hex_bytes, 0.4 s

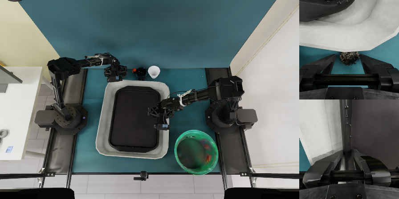R 58 1042 329, -13 99 1, -99 -13 6, 15. L -218 1052 614, 3 100 -6, -99 2 -11, 57. Camera 1065, 0 92 39, 100 0 0

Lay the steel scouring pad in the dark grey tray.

8037FC800800800800FFF80B7F575C7FD7FE7FD205
